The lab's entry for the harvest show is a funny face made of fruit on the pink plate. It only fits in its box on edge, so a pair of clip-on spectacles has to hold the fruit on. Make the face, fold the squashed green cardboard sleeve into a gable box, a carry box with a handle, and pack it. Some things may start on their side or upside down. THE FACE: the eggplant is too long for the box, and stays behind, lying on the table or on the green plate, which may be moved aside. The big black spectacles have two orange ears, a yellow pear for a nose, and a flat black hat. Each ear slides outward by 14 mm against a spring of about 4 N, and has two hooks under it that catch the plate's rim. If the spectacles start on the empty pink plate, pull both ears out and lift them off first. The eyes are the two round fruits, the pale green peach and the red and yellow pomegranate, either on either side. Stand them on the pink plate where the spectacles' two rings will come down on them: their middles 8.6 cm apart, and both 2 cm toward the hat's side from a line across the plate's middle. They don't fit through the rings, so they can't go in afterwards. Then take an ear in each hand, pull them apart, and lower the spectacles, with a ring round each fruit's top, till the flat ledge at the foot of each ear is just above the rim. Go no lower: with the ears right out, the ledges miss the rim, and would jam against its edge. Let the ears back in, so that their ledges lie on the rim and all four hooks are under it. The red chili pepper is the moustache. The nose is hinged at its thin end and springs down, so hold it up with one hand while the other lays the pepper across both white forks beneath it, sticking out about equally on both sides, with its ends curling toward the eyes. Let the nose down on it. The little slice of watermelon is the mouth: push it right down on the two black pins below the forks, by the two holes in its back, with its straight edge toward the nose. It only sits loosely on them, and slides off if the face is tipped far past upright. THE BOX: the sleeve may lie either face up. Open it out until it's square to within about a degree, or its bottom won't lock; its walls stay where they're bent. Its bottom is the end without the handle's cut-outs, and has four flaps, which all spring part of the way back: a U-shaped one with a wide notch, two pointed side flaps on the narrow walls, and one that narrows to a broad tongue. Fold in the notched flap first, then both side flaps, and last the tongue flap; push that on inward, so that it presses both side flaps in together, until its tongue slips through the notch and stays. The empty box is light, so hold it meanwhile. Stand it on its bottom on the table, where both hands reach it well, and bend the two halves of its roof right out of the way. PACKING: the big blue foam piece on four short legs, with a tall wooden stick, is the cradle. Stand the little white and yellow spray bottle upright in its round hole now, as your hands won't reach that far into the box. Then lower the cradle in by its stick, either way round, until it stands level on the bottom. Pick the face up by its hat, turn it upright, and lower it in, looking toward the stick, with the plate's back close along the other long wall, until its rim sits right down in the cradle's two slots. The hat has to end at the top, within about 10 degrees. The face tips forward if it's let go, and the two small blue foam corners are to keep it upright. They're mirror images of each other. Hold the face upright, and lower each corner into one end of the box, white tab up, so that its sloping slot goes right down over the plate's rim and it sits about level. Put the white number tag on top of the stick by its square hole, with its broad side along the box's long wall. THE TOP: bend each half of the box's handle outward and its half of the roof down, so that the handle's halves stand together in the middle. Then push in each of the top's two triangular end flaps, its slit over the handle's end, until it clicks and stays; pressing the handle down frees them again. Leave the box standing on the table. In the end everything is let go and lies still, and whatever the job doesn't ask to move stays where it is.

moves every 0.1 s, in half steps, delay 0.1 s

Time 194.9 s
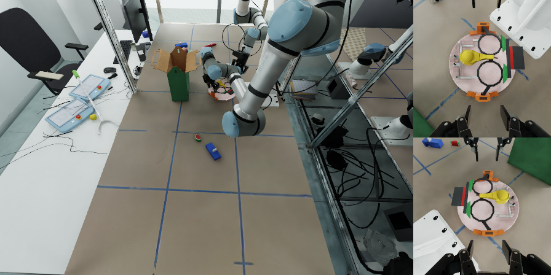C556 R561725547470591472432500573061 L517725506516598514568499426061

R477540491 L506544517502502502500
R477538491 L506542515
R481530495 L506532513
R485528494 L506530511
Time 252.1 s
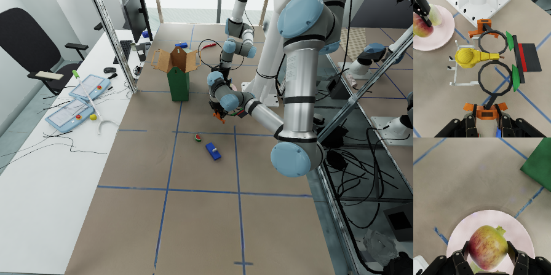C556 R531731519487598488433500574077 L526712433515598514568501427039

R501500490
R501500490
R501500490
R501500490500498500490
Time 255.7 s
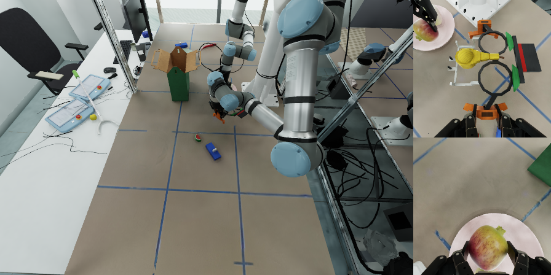C556 R532735515487598488432500573077 L526712433515598514568501427039

R503512504
R502512502
R502512502
R502512502
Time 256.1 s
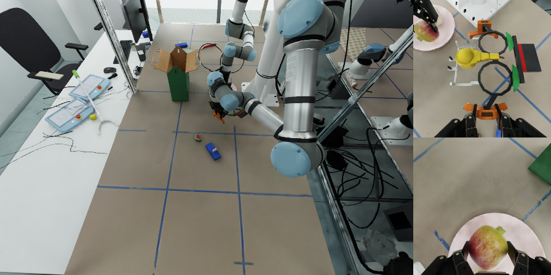C556 R532736515487598488432500573077 L526712433515598514568501427039

R502512502
R502510502
R503512504
R503512504
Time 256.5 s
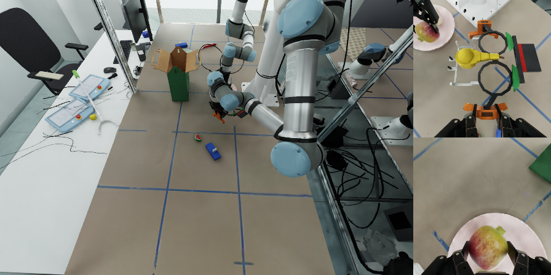C556 R532737515487598488432500573077 L526712433515598514568501427039

R503512504
R502512502
R502512502
R502512502
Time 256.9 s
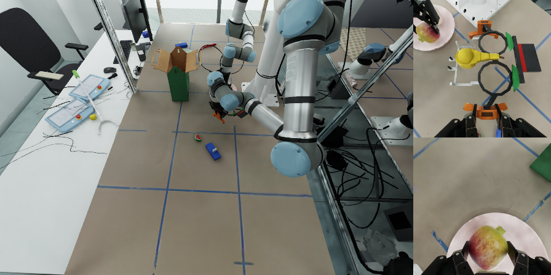C556 R532738515487598488432500573077 L526712433515598514568501427039

R502510502
R502510502
R502510502
R505510503
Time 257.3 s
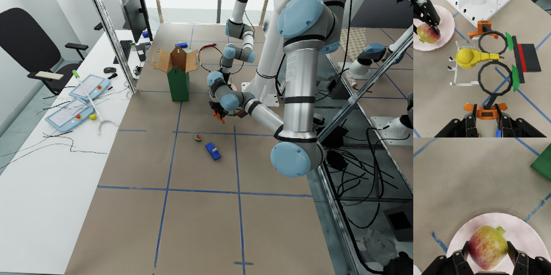C556 R532739515487598488432500573076 L526712433515598514568501427039

R505510503
R505510503
R503510504
R502510502
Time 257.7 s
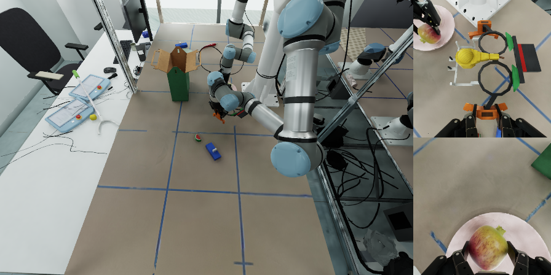C556 R532740515487598488432500573076 L526712433515598514568501427039

R502510502
R500500500
hold
hold
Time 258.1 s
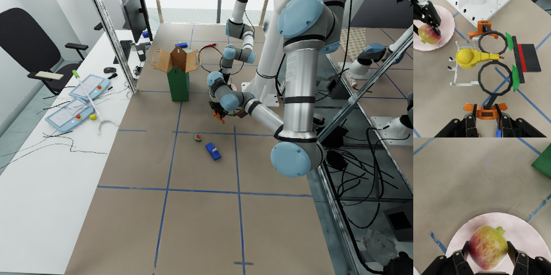C556 R532740515487598488432500573076 L526712433515598514568501427039

R500496502
R500494502
R498494502
R498494502
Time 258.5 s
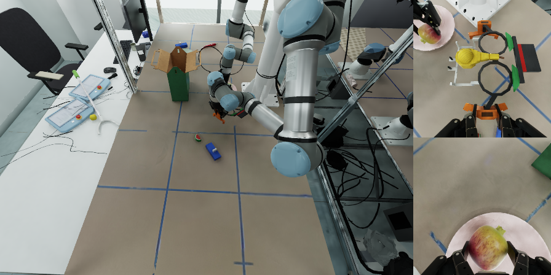C556 R532740515487598488432500573076 L526712433515598514568501427039

R498494502
R498496502
hold
hold
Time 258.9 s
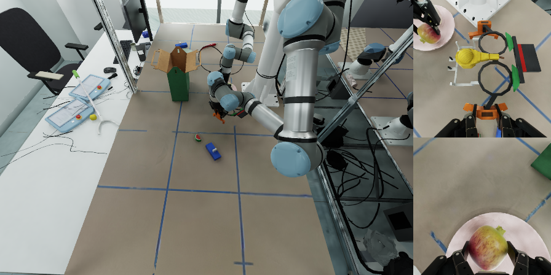C556 R532739515487598488432500573076 L526712433515598514568501427039

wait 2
R498500502500500500514
R500500502500500500512
R500500500500500500512
R500500500500500500512
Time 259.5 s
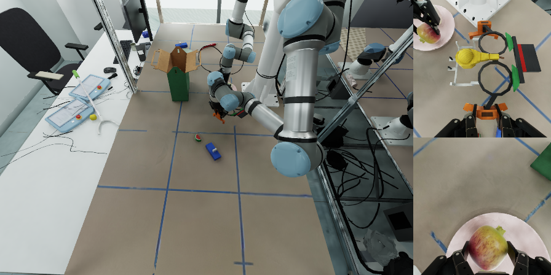C556 R532739515487598488432500573076 L526712433515598514568501427039

R500500500500500500512
hold
hold
hold
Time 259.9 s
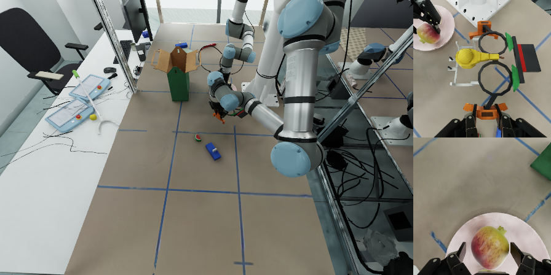C556 R532739515487598488432500573088 L526712433515598514568501427039

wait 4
R500460500
R500420500
R510388513497500505491
R522368525493500507491
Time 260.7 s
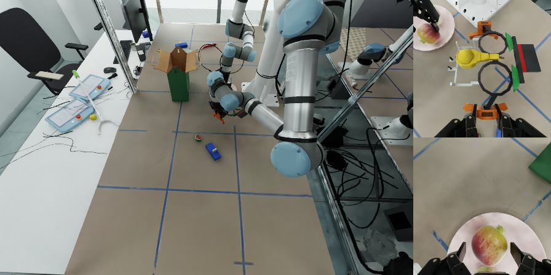C556 R532735515487598488432500573088 L526712433515598514568501427039

R541370547486500514474
R558378567482500519474
R552410557484500516479
R538440543489500512483
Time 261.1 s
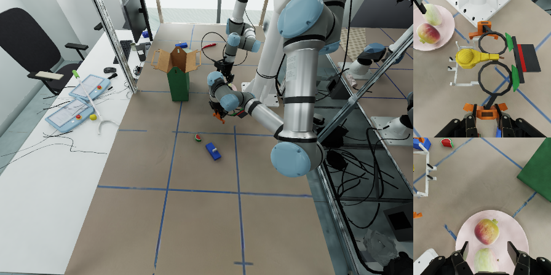C556 R535720520483597483432500573075 L526712433515598514568501427039

R524466525493500507491
R512484513
R507494505
R504498501
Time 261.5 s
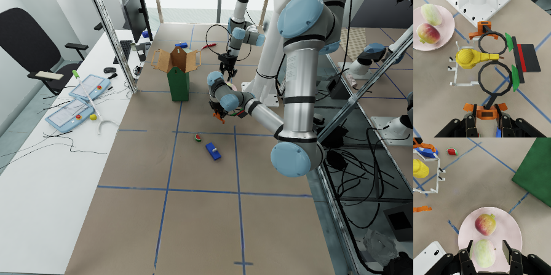C556 R539714524479596480432500573062 L526712433515598514568501427039

hold
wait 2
R518498514
R558492553497500506500
R600476599493500511500
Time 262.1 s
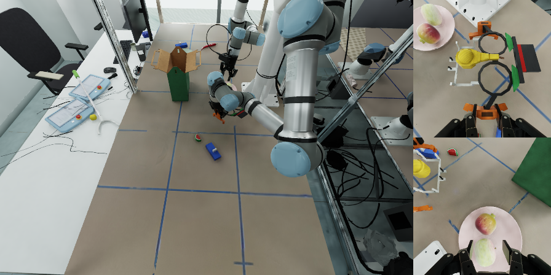C556 R540714525478595479432501573062 L526712433515598514568501427039

R630450642488500516500
R635426657486500516500
R610420638486500514500
R574434599489500510500
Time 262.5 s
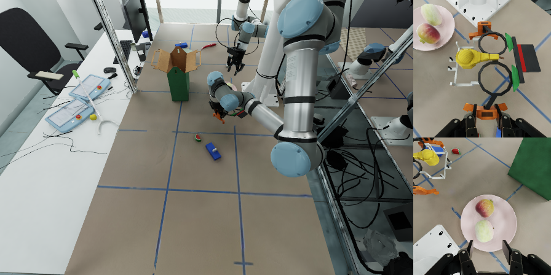C556 R554710539473593476432500573062 L526712433515598514568501427039

R543456561493500505500
R520474532
R508488515
R503494508
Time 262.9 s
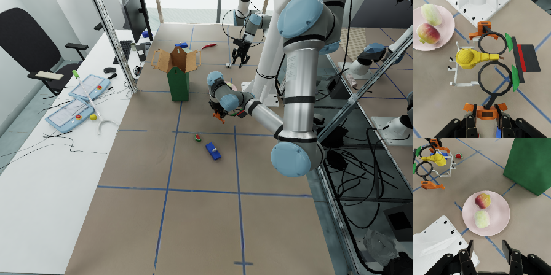C556 R561703548471591472432500573062 L526712433515598514568501427039

hold
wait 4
L497480525
L497460549
L494440572500502498490
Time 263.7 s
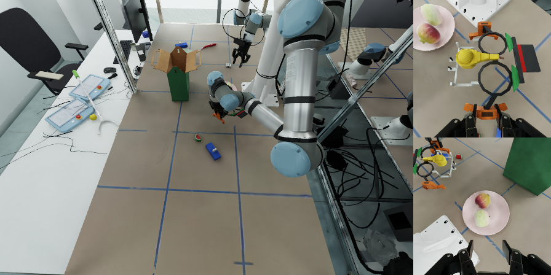C556 R561703549470591472432501573062 L526712434515598514568500427039

L492426586
L493440570
L495456549
L498474529
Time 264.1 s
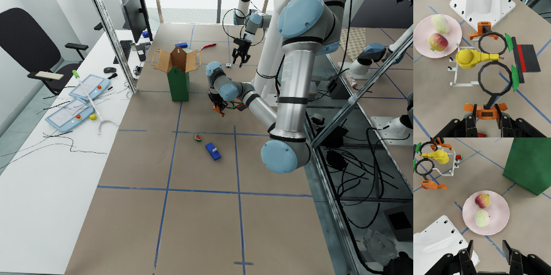C556 R561703549470591472432501573062 L525705443515598514567500426039

L500486514
L499492508
L501494504
L500496502
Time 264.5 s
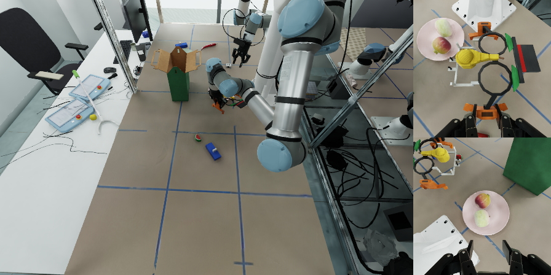C556 R561703549471591472432501573062 L525703445516598514567500426039

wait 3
L494506515
L481526555500502500490
L465552616
L453578684
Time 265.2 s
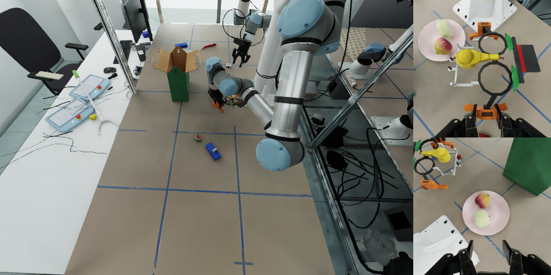C556 R561703549470591472432501573062 L524703448516598514567500426039

L452590751500504500490
L463572713
L475566744
L489554756
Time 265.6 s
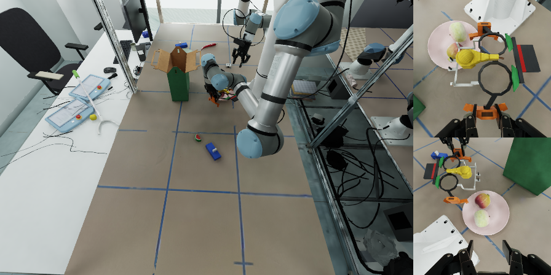C556 R561703549470591472432500573062 L519713472516598514566500425039

L495540702
L505528699
L509518656
L509512612
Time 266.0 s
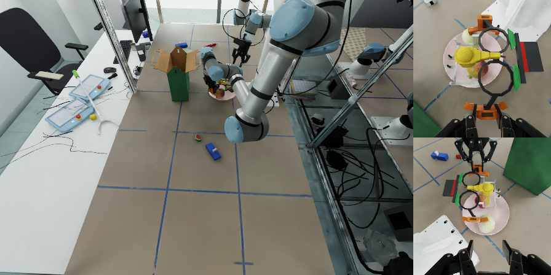C556 R561703549470591472432500573062 L518718498516598514566500424039

L508508572
L505506538
L503504520
L501504508
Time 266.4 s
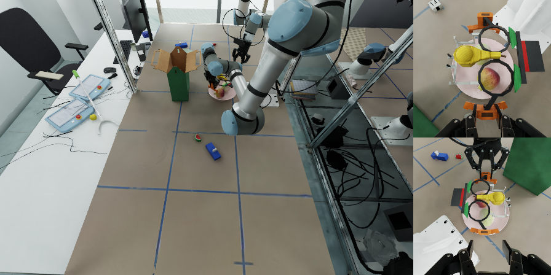C556 R561703549470591472432500573062 L518719508516598514566500425039

L501502504
hold
hold
hold
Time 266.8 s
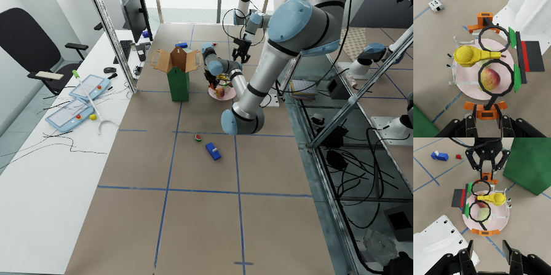C556 R561703549470591472432500573062 L519719509516598514566500425039

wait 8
R497512496500502502500
R495524493
R495534491499504504500
R494542489497504505500
R492544489495504505500
R492544489495504505500
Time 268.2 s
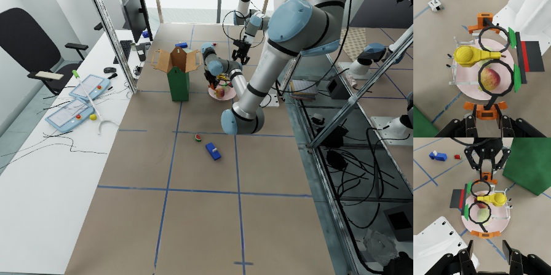C556 R560706548469591472433500574062 L519719509516598514566500425039

R493542491496504503500
R493540491496504503500
R495536491
R495530493
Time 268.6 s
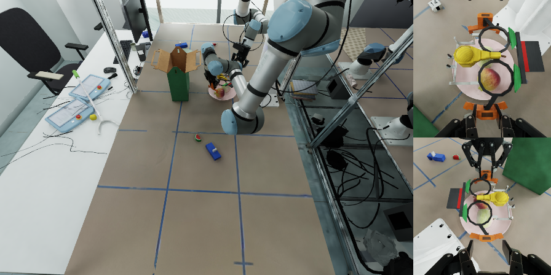C556 R559711546467590470434500575062 L519719509516598514566500425039

R493528495
R491524495
R491522495
R491520493
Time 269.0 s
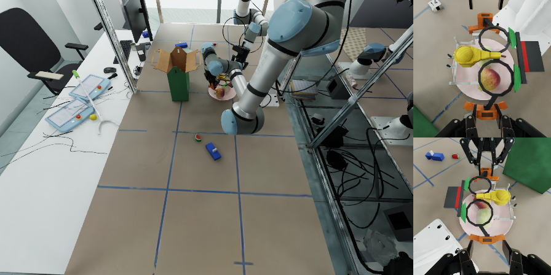C556 R559715545466589470434501576062 L519719509516598514566500425039

R493518495
R493516495
R493514495
R493514495
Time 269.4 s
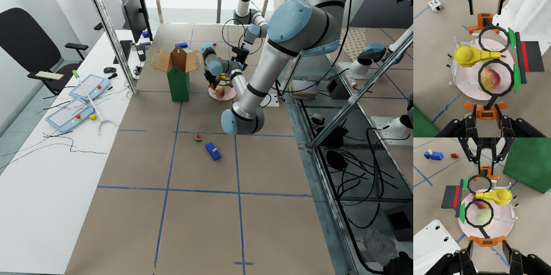C556 R558717545466589470434501576062 L519719509516598514566500425039

R494512497
R495512497
R495510497
R495510497
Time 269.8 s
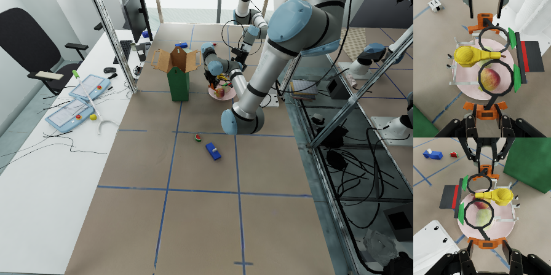C556 R557718544466589470434501576062 L519719509516598514566500425039

R495508497
R496508499
R496508499
R496508499
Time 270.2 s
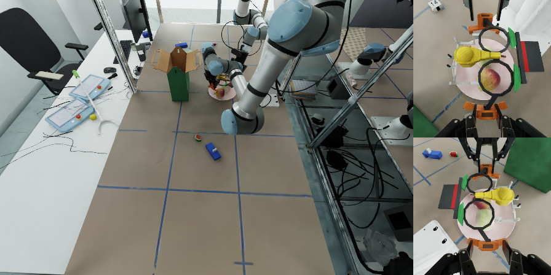C556 R557719544466589470434501576062 L519719509516598514566500425039

R496508499
R498506498
R498506498
R498506498
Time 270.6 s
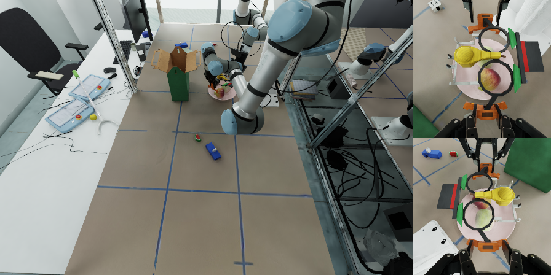C556 R557720544466589470434501576062 L519719509516598514566500425039

R496508499
R496506499
R498506498500502502460
R498504498500502502460
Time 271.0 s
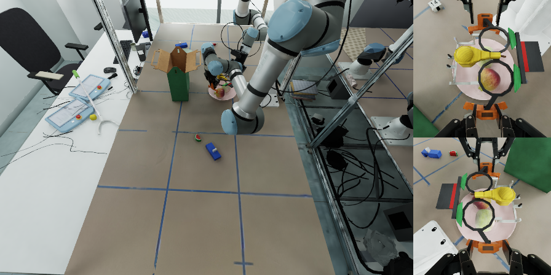C556 R556721543466589470434501576062 L519719509516598514566500425039

R498502500500500502460
hold
R502502500500500500460
R502500500500500500462
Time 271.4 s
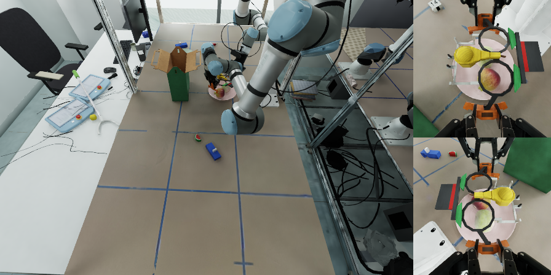C556 R556721543465589470435500576039 L519719509516598514566500425039

R502500500500500500462
R502500500500500500462
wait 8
R505506505502500498490 L495512497502500500490
R509512509503500495490 L493522493504500497490
R509512509 L491522493
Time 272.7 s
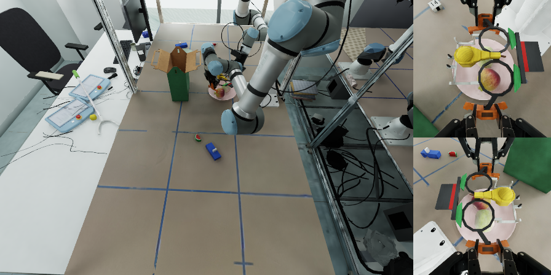C556 R556721543465589470435500576039 L519719509516598514566500424039

R510514511505500493490 L488528489503500495490
R510516513505500495490 L486530488505498493490
R510514511505500495490 L486528490503498494490
R508516511505498495490 L486528490503498495490
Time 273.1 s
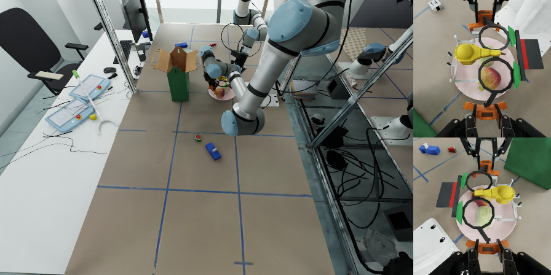C556 R558723544468590472435500576039 L518722509518597516566500424039

R508518511505498495490 L488528489503498495490
R508518511503498495490 L488528489
R505516509 L491524491504500497490
R503518508 L491524493
